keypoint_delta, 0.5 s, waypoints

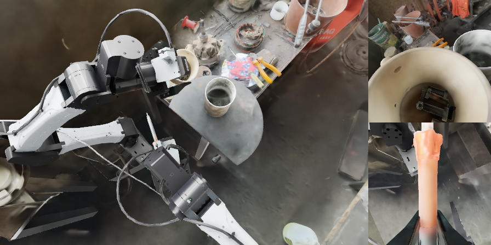R -58 664 60, -31 90 32, 92 20 34, 18. L -7 491 299, 78 44 44, 28 39 -88, 79. Camera 849, 0 96 29, 100 0 0

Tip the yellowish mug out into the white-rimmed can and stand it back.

R500499500512503505487498495 L550465484454541530505501489
